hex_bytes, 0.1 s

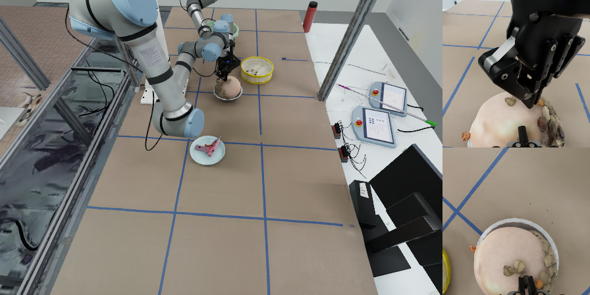R 22 837 1083, 7 99 11, -78 12 -61, 9. L 34 848 1135, 1 71 -71, -100 0 -2, 0. Camera 995, 0 82 58, 100 0 0

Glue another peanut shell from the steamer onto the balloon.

800800800800800800FFF800800800800800800FFD
